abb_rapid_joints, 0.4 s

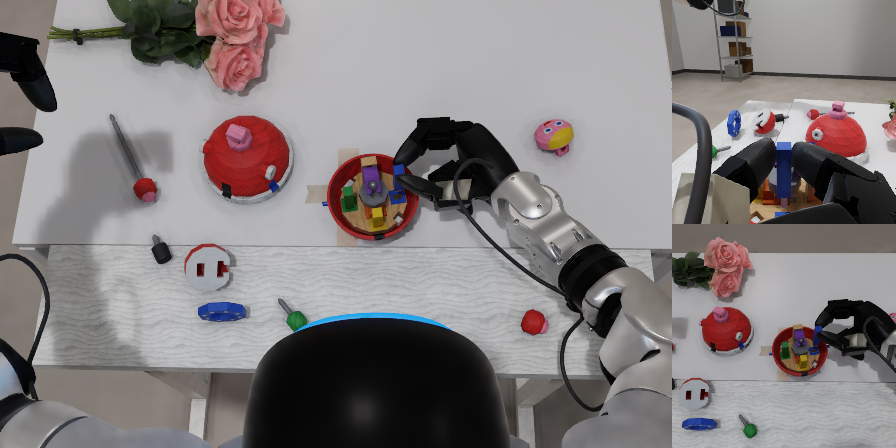R joints -50 -33 64 38 54 -14 3, 336 -27 101, -14 99 -1, 99 14 1, 10, tips -7 69 124, -11 87 122, -48 36 55. L joints -41 65 23 21 1 -16 -60, 302 274 309, -4 -60 -80, 89 -39 25, 18, tips 17 72 123, 17 95 127, 51 47 52. Camera -1 2 845, 35 5 -93, -1 -100 -6
T_ROB_R: MoveAbsJ [-50.4,-33.3,63.7,38.0,54.2,-13.8,2.8], vmax, fine, tool0;
T_ROB_R: g_MoveTo 9.5;
T_ROB_R: Set_thumb [-7.3,69.4,124.1];
T_ROB_R: Set_index [-11.2,86.6,121.6];
T_ROB_R: Set_middle [-47.5,36.4,55.3];
T_ROB_L: MoveAbsJ [-40.6,64.8,22.6,21.5,1.0,-15.6,-60.5], vmax, fine, tool0;
T_ROB_L: g_MoveTo 17.6;
T_ROB_L: Set_thumb [17.0,71.9,122.6];
T_ROB_L: Set_index [16.8,95.2,127.2];
T_ROB_L: Set_middle [51.4,46.8,52.0];

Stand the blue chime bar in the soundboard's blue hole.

T_ROB_R: MoveAbsJ [-49.9,-29.9,63.5,44.7,53.6,-17.9,4.7], vmax, fine, tool0;
T_ROB_R: g_MoveTo 0.0;
T_ROB_R: Set_thumb [-7.4,69.2,124.2];
T_ROB_R: Set_index [-11.4,87.2,121.8];
T_ROB_L: g_MoveTo 22.7;
T_ROB_L: Set_index [16.6,94.5,127.0];
